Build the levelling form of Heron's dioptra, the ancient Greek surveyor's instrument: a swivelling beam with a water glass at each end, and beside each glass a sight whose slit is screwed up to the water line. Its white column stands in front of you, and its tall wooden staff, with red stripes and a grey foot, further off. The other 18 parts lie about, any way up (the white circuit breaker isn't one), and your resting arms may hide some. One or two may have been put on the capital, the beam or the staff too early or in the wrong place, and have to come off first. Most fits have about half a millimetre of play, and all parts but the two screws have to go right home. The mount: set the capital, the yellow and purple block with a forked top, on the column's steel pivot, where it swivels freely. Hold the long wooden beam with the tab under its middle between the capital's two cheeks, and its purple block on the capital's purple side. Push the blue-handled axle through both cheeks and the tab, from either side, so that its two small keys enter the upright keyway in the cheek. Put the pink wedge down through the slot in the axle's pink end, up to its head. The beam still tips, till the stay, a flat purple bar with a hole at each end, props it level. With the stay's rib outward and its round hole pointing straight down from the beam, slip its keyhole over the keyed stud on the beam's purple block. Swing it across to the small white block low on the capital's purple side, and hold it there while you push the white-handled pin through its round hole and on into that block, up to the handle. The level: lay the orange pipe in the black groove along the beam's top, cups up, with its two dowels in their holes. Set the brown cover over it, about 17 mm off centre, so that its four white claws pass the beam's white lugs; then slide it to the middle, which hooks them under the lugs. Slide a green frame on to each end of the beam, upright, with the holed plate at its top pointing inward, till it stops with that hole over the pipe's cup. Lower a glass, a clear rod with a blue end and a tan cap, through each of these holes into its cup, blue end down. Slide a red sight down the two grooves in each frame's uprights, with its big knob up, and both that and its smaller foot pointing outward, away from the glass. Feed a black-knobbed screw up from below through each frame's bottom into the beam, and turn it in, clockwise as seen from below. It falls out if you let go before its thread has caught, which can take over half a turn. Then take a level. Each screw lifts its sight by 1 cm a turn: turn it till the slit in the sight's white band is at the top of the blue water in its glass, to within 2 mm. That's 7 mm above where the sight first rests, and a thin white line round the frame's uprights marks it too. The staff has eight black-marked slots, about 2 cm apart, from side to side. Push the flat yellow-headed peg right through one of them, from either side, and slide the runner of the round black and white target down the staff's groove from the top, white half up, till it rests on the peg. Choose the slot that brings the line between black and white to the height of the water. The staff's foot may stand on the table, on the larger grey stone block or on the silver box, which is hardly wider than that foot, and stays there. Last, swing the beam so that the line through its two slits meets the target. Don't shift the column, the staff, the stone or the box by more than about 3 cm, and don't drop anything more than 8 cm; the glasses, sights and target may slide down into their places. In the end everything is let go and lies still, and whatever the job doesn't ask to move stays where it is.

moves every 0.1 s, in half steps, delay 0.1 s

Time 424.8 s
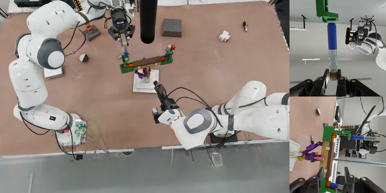C573 R513694328458524587485403520044e649625275 L476661364522499402597504522018e390645345

L501498486502490500490
L503498488502492500490
L505500492502492500490
L507502492502494500490
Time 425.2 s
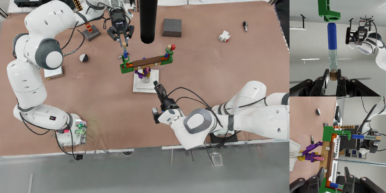C573 R513694328458524587485403520044e649625275 L476661363523499403597505523018e389644344

L506502494502494500490
L504500494
L502500496
hold
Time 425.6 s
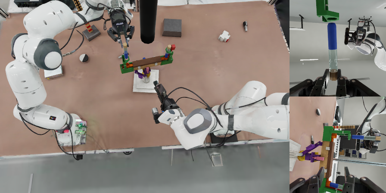C573 R513694328458524587485403520044e649625275 L476661363525500403597505525018e389643343

hold
hold
hold
hold
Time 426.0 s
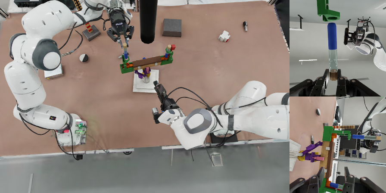C573 R513694328458524587485403520044e649625275 L476661362526500403596505526018e389642342

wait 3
L502504500
L502506500
L502506500
L502506500
L502506500
L502506502
L502506502
L502506502
L502506502
L500504502
hold
hold
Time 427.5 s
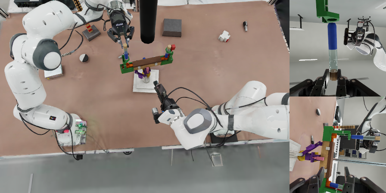C573 R513694328458524587485403520044e649625275 L477662362526500403596505526018e389642342

hold
hold
L498502502
L498504502
L498504502
L500504502
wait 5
L498504500
L498506500
L498508500
